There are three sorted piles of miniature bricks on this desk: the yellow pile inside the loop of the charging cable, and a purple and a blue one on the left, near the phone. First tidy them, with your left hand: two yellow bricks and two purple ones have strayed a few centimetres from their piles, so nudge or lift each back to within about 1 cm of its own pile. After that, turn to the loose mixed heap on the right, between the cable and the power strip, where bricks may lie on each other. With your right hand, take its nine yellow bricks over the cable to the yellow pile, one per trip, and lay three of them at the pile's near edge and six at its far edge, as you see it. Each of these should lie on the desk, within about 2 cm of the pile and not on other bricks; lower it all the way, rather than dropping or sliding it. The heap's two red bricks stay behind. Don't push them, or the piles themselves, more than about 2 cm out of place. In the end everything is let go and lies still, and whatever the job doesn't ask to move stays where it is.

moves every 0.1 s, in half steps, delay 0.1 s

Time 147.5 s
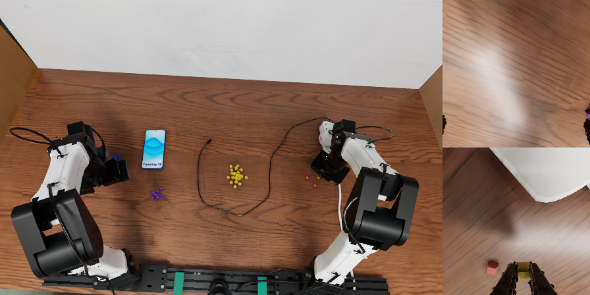C563 R589716329503600505575501434007 L419705318501600498595500532095

R414458544512502501500
R386476543506504504500
R360484538502508506500
R348486539502512506500
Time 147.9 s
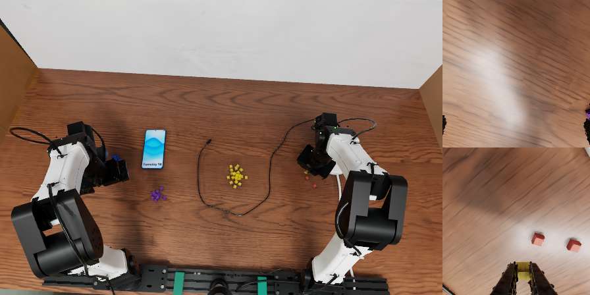C563 R572712334502600507578502438007 L419705318501600498595500532095

R342492537502516508500
R337494535502518508500
R345494533500518508500
R349494533500518508500
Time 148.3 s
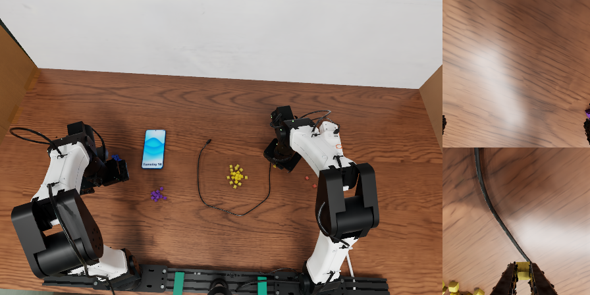C563 R545712338501600506578503438007 L419705318501600498595500532095

R371496528500518508500
R387498525500516508500
R425502517500514508500
R453508512500512506500
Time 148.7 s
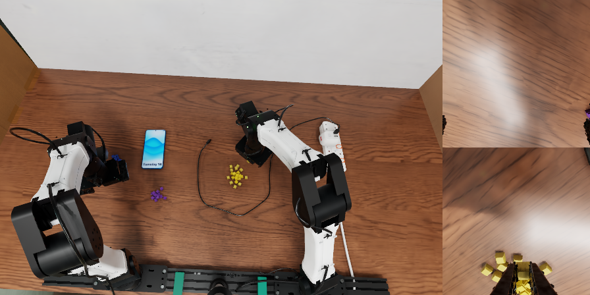C563 R527713342499600507576505435007 L419705318501600498595500532095

R480520495494510502500
R491530486492508500500
R493524486492506500500
R493520488494504502500
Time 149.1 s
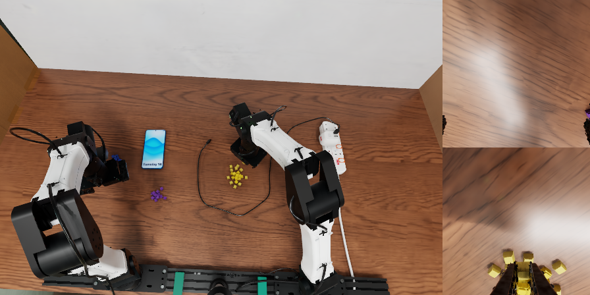C563 R526715341500600505574503432007 L419705318501600498595500532095

R492516490494502502500
R491516488494502502500
R492514490
R492512490
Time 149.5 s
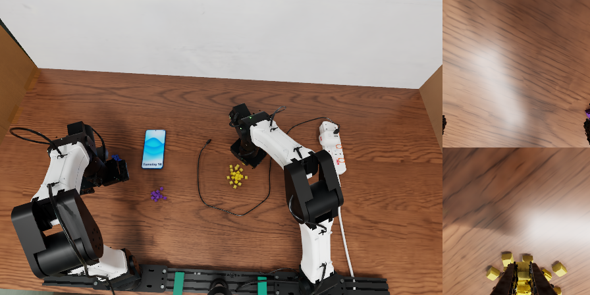C563 R526716341500600504573503432007 L419705318501600498595500532095

R492512490
R492512490
R492510490
R494506492
R496504496
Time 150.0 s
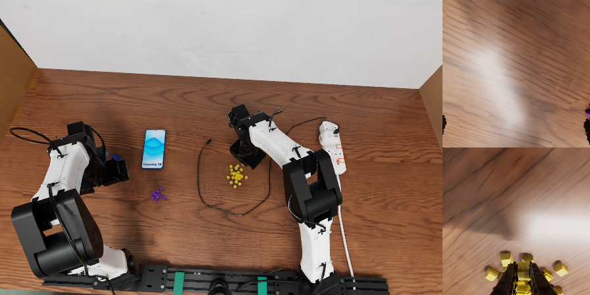C563 R525717340499600502573502432007 L419705318501600498595500532095

hold
R502502500500500500505
R502500500
hold
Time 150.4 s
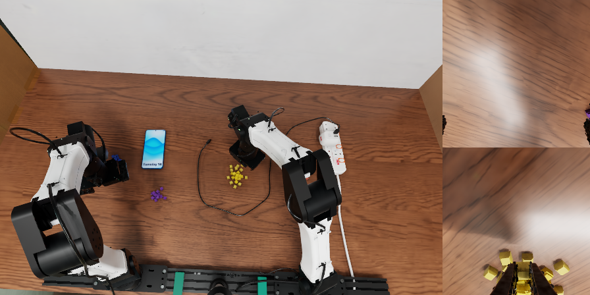C563 R525718340499600502573502431007 L419705318501600498595500532095

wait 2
R500512502500498498500
R502526502498494496500
R504532498496494496500
R504530498496496496500
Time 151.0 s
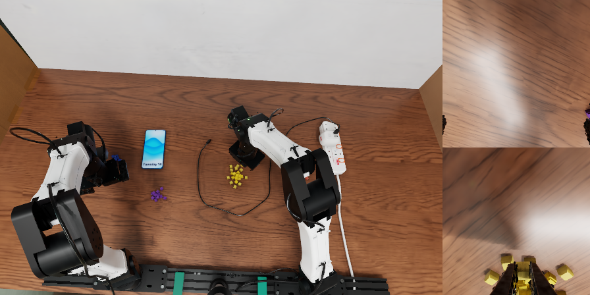C563 R525721340500600501573501431007 L419705318501600498595500532095

R504518498496496496500
R502512500
R502506502
hold
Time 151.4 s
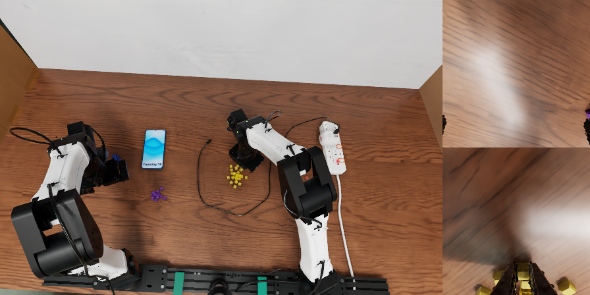C563 R525723340500600499573499431007 L419705318501600498595500532095

hold
hold
hold
hold
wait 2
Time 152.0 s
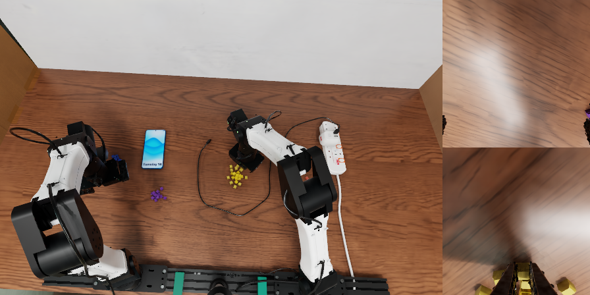C563 R525723340500600499574499432007 L419705318501600498595500532095

hold
hold
hold
hold
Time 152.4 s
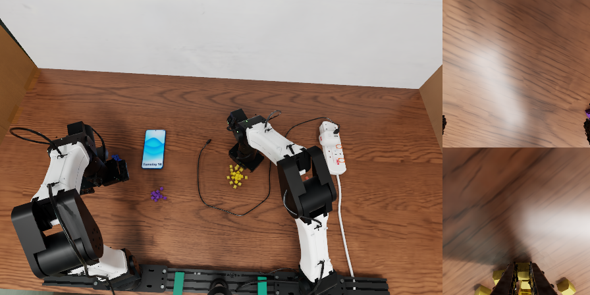C563 R525723340501600499574499433007 L419705318501600498595500532095

R500502502502500500514
R500502502502500500508
hold
hold
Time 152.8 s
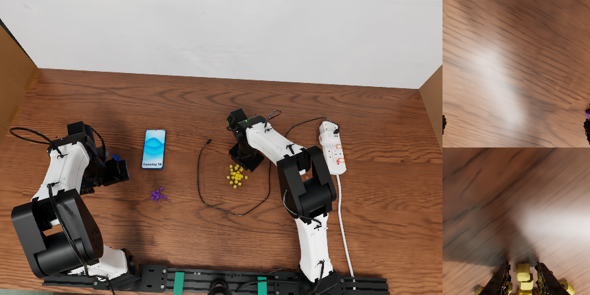C563 R525723340501600499574499433015 L419705318501600498595500532095

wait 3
R498472504506500504500
R496444508512500505500
R496432506512500505500
R498422502512500505500
R492354504516486507515
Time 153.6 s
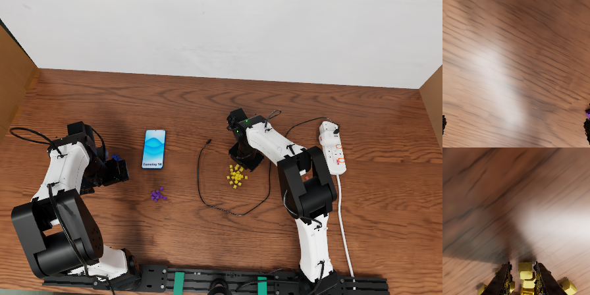C563 R525721340500600501574500433015 L419705318501600498595500532095

R486294511520472509515
R479300515527452511538
R476336509529436513531
R489406472512418503540
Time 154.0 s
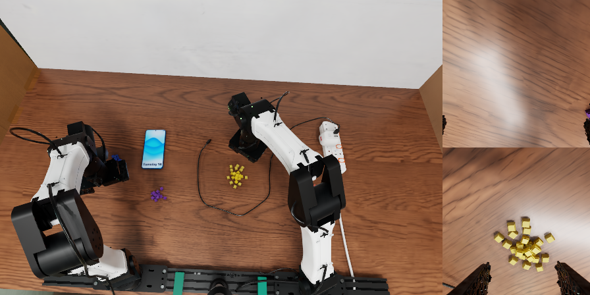C563 R524698341498600506585505448059 L419705318501600498595500532095

R494452452502408498531
R494462452502400498523
R492460450504396498508
R492456454506398500500
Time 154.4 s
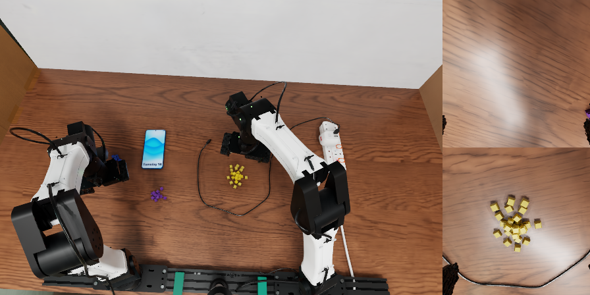C563 R523697335499600502600501491094 L419705318501600498595500532095

R494458454506402502500
R496462460506414502500
R498466466508424502500
R499474474508446504500
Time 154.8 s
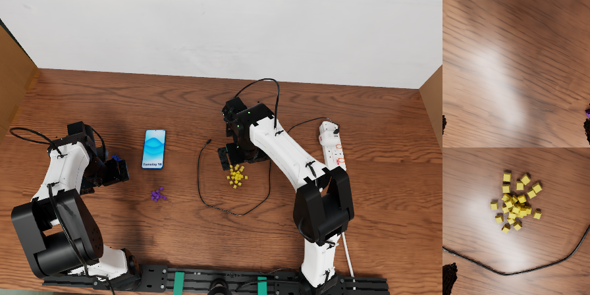C563 R522696331499600500594501535094 L419705318501600498595500532095

R499478482508464504500
R501494486500480500500
R501510488496490498500
R502508490496494498500
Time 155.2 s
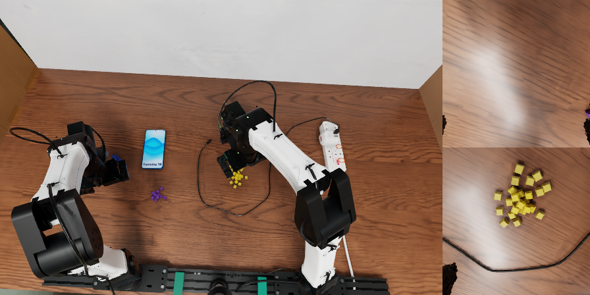C563 R522698330499600500588501548094 L419705318501600498595500532095

R502506490
R502500490
R502494490
R502492490
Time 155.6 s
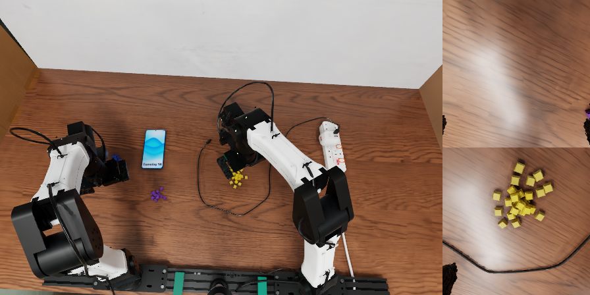C563 R522699330500600499587500549094 L419705318501600498595500532095

R502492490
R500492492
R500490492
R500490494
R500490496
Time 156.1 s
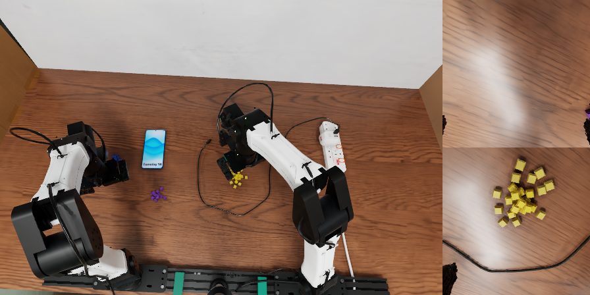C563 R522700329501600498587500549094 L419705318501600498595500532095

R498488498
R498488498
R498488500
R498492500
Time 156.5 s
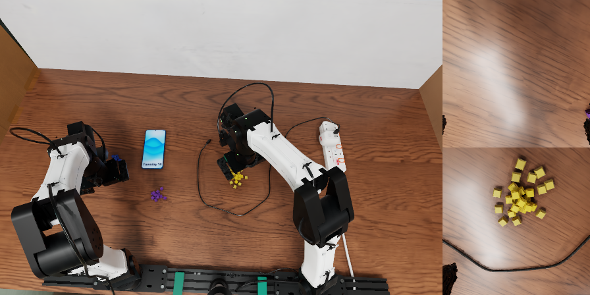C563 R522699329500600499587500549094 L419705318501600498595500532095

hold
hold
hold
hold
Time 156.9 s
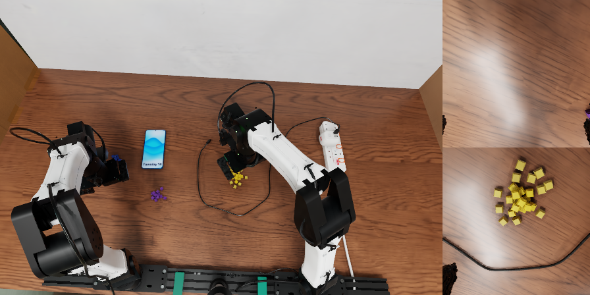C563 R522699329500600499587500549094 L419705318501600498595500532095

hold
hold
hold
hold
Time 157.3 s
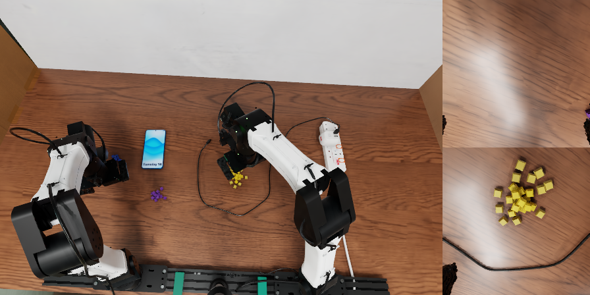C563 R522699329500600499587500549094 L419705318501600498595500532095

hold
hold
hold
hold
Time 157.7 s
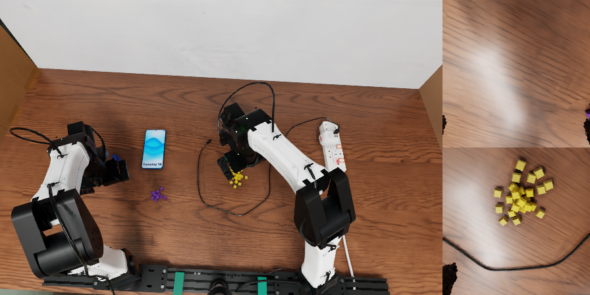C563 R522699329500600499587500549094 L419705318501600498595500532095

hold
hold
hold
hold
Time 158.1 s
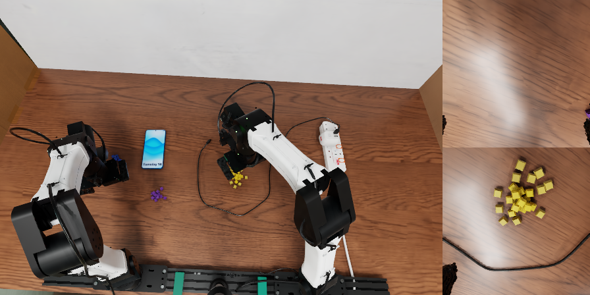C563 R522699329500600499587500549094 L419705318501600498595500532095

done
